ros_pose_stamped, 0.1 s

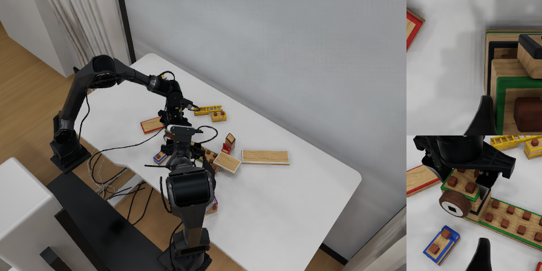R 246 -45 216, 60 51 -62, 59 -80 -8, 64. L 335 97 87, -3 0 -100, 18 -98 -1, 63. Camera -242 -561 1182, 46 40 -79, 66 -75 0
right_pose: {position: {x: 0.2464, y: -0.0449, z: 0.2155}, orientation: {x: -0.860, y: -0.266, z: -0.400, w: 0.170}}
right_gripper: {position: 0.0645}
left_pose: {position: {x: 0.3354, y: 0.0972, z: 0.0869}, orientation: {x: -0.996, y: -0.092, z: 0.014, w: 0.002}}
left_gripper: {position: 0.0632}

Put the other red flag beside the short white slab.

right_pose: {position: {x: 0.2548, y: -0.0504, z: 0.2242}, orientation: {x: -0.842, y: -0.289, z: -0.430, w: 0.149}}
right_gripper: {position: 0.0649}
left_pose: {position: {x: 0.3381, y: 0.0982, z: 0.0869}, orientation: {x: -0.996, y: -0.088, z: 0.006, w: 0.003}}
left_gripper: {position: 0.0220}
